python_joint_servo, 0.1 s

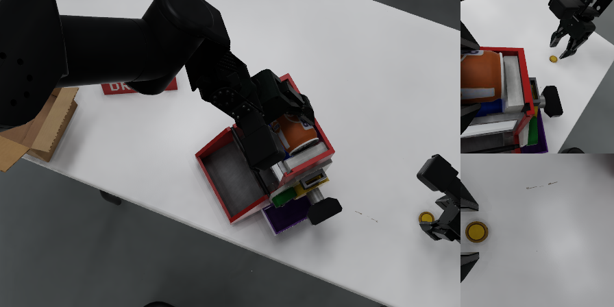R joints -65 -32 94 -60 -27 30 42, 512 -220 53, 5 21 -98, 97 -24 0, 48. L joints 75 150 35 -79 28 -24 -17, 499 89 228, 12 -59 -80, -69 53 -49, 58. Camera 217 66 1075, 23 11 -97, 42 -91 0
right.servo_j([-1.126, -0.567, 1.638, -1.053, -0.466, 0.516, 0.740])
right.gripper.move(0.048)
left.servo_j([1.306, 2.612, 0.618, -1.387, 0.486, -0.425, -0.289])
left.gripper.move(0.058)

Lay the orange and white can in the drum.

right.gripper.move(0.047)
left.gripper.move(0.071)
